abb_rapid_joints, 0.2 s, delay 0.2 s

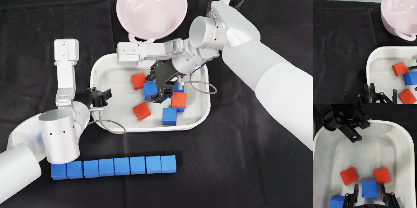R joints 81 6 -116 -35 52 9 54, 531 4 42, -2 47 -88, 100 4 0, 45. L joints -57 42 84 -96 -104 13 48, 515 139 67, 64 -14 -76, -4 -99 15, 4. Camera 91 22 1110, 35 -2 -94, -6 -100 0
T_ROB_R: MoveAbsJ [80.6,6.4,-115.8,-35.5,51.7,9.0,53.6], vmax, fine, tool0;
T_ROB_R: g_MoveTo 44.7;
T_ROB_L: MoveAbsJ [-57.2,42.0,84.4,-96.2,-104.0,12.7,48.3], vmax, fine, tool0;
T_ROB_L: g_MoveTo 4.2;

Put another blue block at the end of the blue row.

T_ROB_R: MoveAbsJ [79.4,5.4,-115.9,-33.3,51.5,7.9,53.8], vmax, fine, tool0;
T_ROB_R: g_MoveTo 0.0;
T_ROB_L: g_MoveTo 0.0;
